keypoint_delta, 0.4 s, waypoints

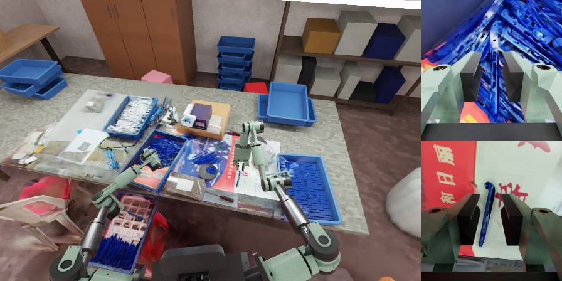R 158 1129 745, -1 99 -10, 100 0 -8, 21. L -444 1133 840, -29 81 51, 87 0 50, 21. Camera 1181, -2 76 66, 100 3 0

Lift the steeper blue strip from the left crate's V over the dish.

R498492500496501499505501498 L500500500504500502496500498
